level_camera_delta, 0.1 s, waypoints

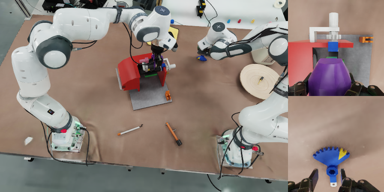R 479 1063 896, 10 96 25, -94 1 34, 43. L 79 858 656, -2 100 -2, 25 -1 -97, 66. Camera 1110, 1 90 44, 100 -1 0

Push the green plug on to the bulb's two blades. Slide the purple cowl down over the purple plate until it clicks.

R498503504500499501501 L498504499500501498460
